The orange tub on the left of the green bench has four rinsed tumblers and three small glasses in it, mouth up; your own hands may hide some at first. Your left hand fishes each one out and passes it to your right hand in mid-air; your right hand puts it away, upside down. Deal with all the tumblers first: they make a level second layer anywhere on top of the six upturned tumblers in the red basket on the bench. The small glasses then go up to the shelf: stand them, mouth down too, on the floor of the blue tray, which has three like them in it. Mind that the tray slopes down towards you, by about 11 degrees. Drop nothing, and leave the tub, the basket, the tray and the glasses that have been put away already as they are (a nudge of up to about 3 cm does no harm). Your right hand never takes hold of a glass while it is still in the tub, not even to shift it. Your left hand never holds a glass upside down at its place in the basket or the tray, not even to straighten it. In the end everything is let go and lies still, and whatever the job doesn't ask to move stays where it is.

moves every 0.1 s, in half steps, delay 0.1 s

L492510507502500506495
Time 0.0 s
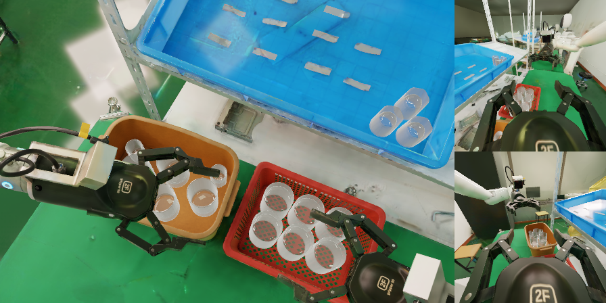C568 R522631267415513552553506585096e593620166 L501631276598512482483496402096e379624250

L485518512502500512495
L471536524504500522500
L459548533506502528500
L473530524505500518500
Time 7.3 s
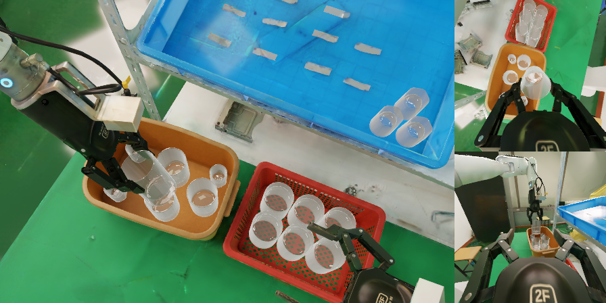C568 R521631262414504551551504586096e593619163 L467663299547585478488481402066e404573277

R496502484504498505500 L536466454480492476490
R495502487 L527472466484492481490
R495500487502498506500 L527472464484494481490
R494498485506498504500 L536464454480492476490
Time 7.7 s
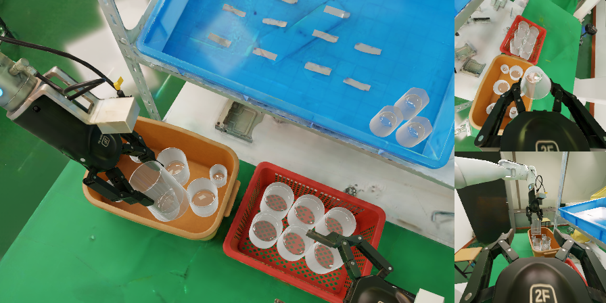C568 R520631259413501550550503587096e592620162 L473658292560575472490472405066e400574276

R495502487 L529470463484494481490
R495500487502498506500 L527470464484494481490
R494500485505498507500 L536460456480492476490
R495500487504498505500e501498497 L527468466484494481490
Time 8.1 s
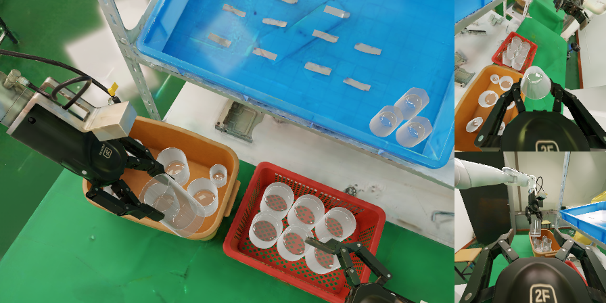C568 R520631256413498549549501587096e592622161 L480652283571562466489462408066e395578274

R495500487502498506500e503494497 L528468468486494480490
R497500486502500506500 L537458458479494474490
R498500490 L524468469484494481490
R496502489501498504500 L524470469484494481490
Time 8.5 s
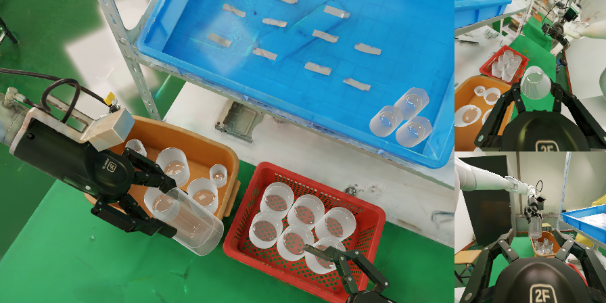C568 R519631254413494548548501588096e591622161 L486645276581546463487453413066e389584271

R496500489504498505500 L537460462479494474490
R496500491 L525470471484496481490
R497500493 L525470471484494481490
R497498493503500503500 L532462466481494478490
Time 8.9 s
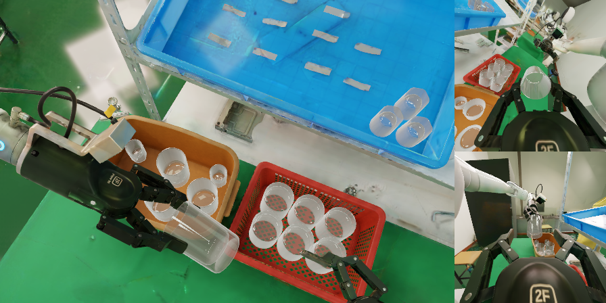C568 R518632252412491547548500588096e591624161 L492640270587530461483445418066e386589269

R497500493 L523470470484496481490
R498500494e504492505 L520474479487496484490
R499500496e506490504 L520476479488496485490
R499500498501500502500 L519476478489496487490
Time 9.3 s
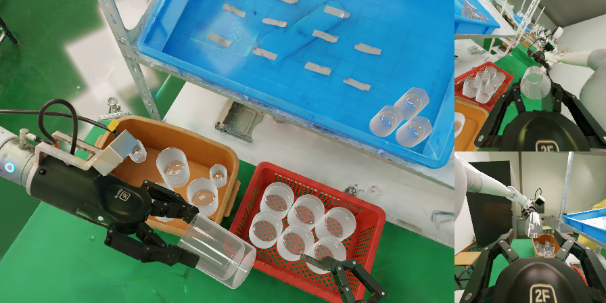C568 R518632251412489547548499588096e590623161 L496635264591515461478439424066e383595267

R499500496 L515480483491496488490
R497500497 L512482487492498490490
L506486493495498493490
R499500496 L506486493498498494490
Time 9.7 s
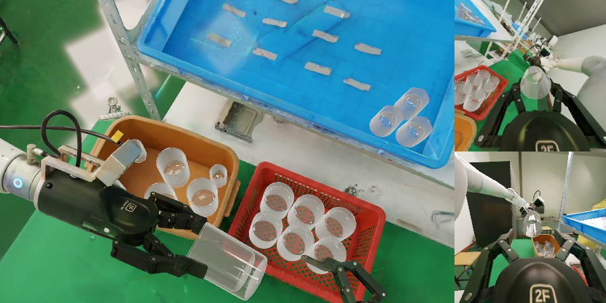C568 R518632251413489547548499588096e591623161 L499632261593507463475436427066e382598266

Re505494507 L508486493496498495490
R497500497e505492507 L509486490495498493490
R499500498501498502500 L507484491495498493490
L505486492495500493490
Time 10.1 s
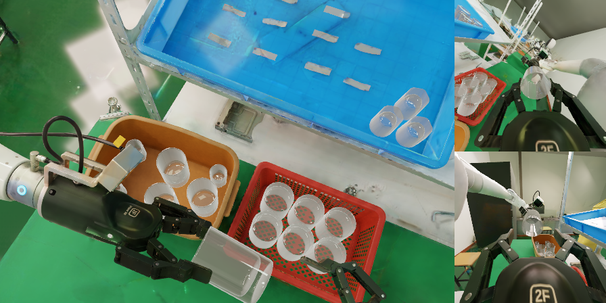C568 R518632250413488547548499588096e591622161 L501631259593503464474435428066e382599265

L503488497
L501492497
L501490497
L501490497
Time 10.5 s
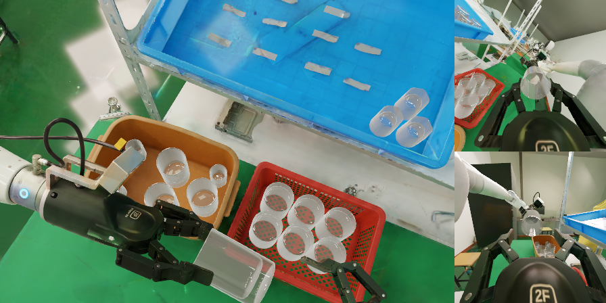C568 R518631250412488547547499588096e591623162 L501630258593501464473435429066e382600265

L501492497
L500492500
L500492500
L500492500
L499492498
L501492497
L501494497
L499494498
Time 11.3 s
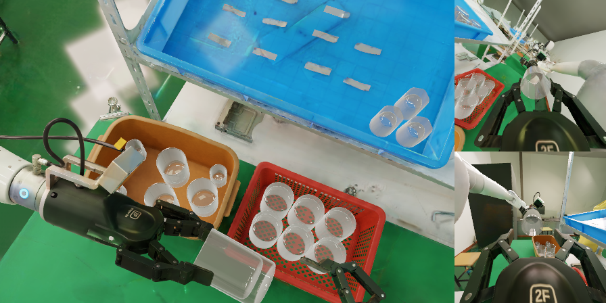C568 R518632250412488546547499588096e591623162 L501630258593500464473435429066e382600265

L500494500
L500494500
L500494500
L499494498
L499494498
L499494498
L500494500
L500494500
L500496500
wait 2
R484498504
R468498506
R456496515
R454494524
R463494521
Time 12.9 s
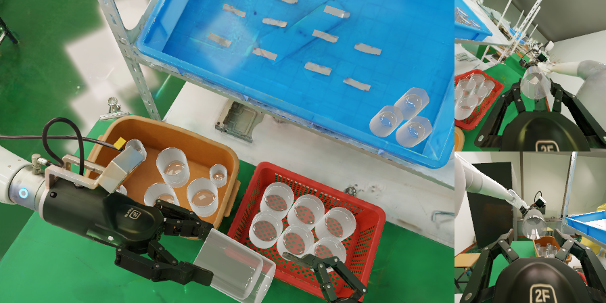C568 R511631252412488546547498588096e591623161 L501629258593500464472435429066e382600265

R471498513
R486500508498502501460
R494502502498500501460
R500500500500500500460
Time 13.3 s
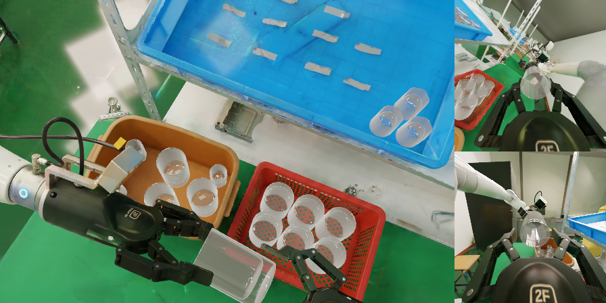C568 R506630255412488547547499588077e590624161 L501629258593500464472435429066e382600265

R500498500500500500460
R499498498500500500460
R499498498500500500460
R499500498500500500460
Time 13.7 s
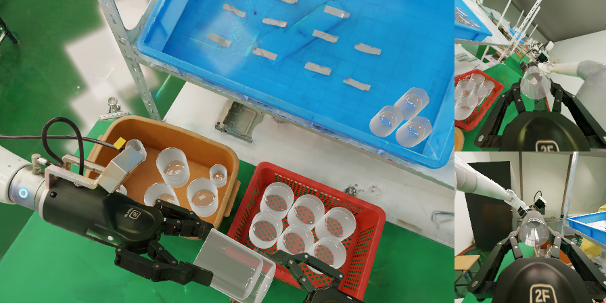C568 R506630255412488547547499588065e590624161 L501629258593500464472435429066e382600265

L500500500500500500521
L500500500500500500521
L500502500500500500519
R500496500 L499504498499500503506
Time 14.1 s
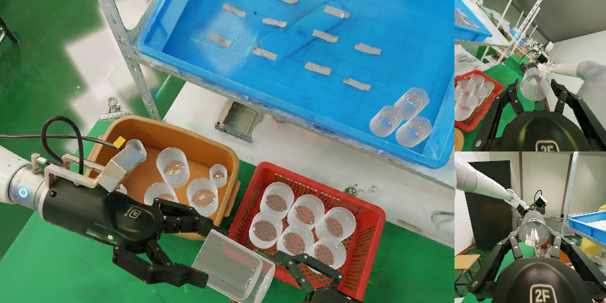C568 R506631255412488547547499588065e590624160 L501628258593499464472435429083e382600265

R500496500 L499504498
L498506501
L498510501
R517500493 L484508508
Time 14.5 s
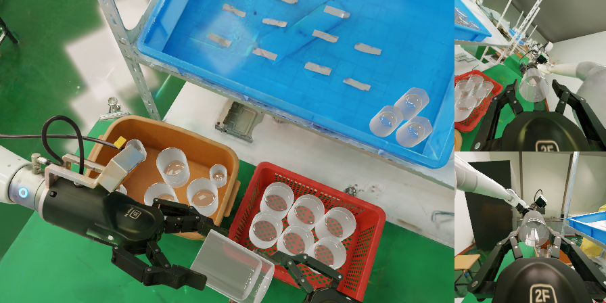C568 R506631255412488547547499588065e590624160 L502628258593499463472434430086e382600265

R532504488499500498490 L471506513
R539514496494500485490 L454510526504500505500
R538520504491500476490 L442516538506500510500
R526518507493500481490 L459512527504500509500
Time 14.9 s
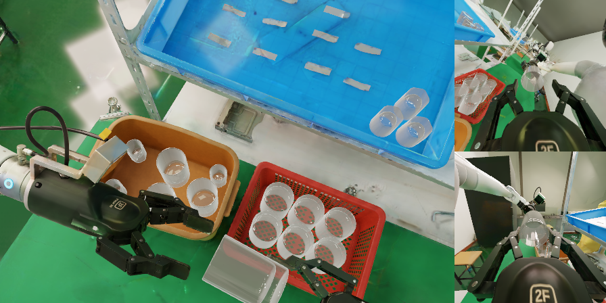C568 R512633254412495547547499588065e592620160 L495628263593502464473435429086e382599265

R523522510489498476490 L481530522509502518500
R527530515485498467490 L490554530516504530500
R536530520487500462490 L496560540520502535500
R533534517485498463490 L497560537520502535500e508462510
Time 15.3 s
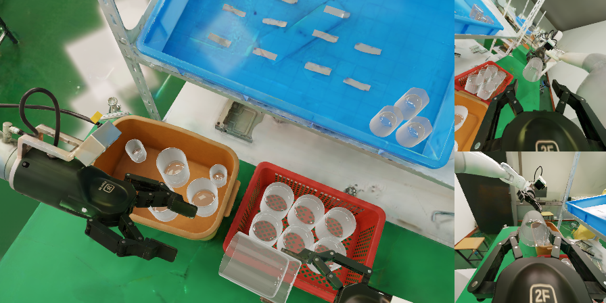C568 R517638256412516545546499589065e597610162 L491635268591518463482437425086e383594267

R533532519485498463490 L499558535520504535500e510462509
R536530520485498461490 L499556535522504534500
R536530520485498461490 L499554535521504533500
R533528519487498462490 L497558536520502535505
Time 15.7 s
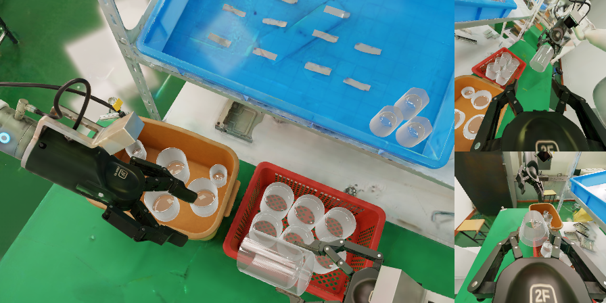C568 R523645259420544540545499590065e600601168 L491646275583544465495445417086e386585269

R533530517487498462490 L497558536520502535500
R533530517485496463490 L497554536522504534500
R533530519485496463490 L495554536520504535500
R533530519485498463490e489438575 L497554536520504535500
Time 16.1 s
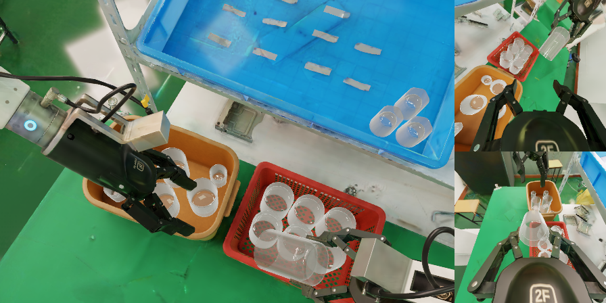C568 R530651262434568532543499590065e600592180 L491657282569567471506456410090e392575272

R535530519485498463490e483432573 L497556536520504535500
R534528521485496463490 L497554536521504533500
R534528521485496461490 L496554538521504533500
R532528522485498461490 L494554539520504535500
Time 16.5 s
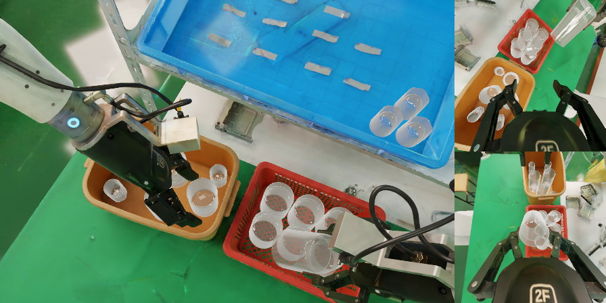C568 R536658265454586522541499591065e596581196 L491668288550584480513470406090e404566275

R532526522485498463490e448432580 L496556538520506535500
R534526521485498463490e438432578 L497556537520506535500
R530522523487500466490 L497552536519504531500
R524520518489498472490 L498544533516506526500
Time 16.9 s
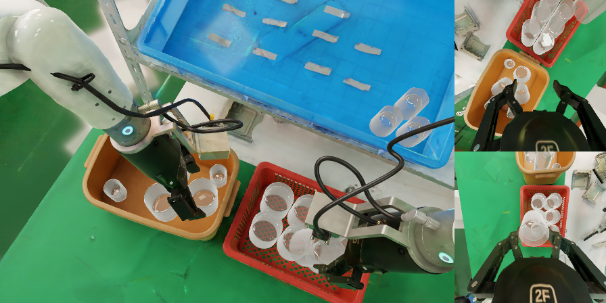C568 R542664269478597511540499592065e585569212 L490679295527596490516486402090e422560277

R523516515491498478490 L496536529514504520500
R517510511494500485490e461464526 L497524520510502513500e534512504
R513506510496500489490e466462518 L496520517505502509500e519518505
R511502511496500491490 L494522513505502507500
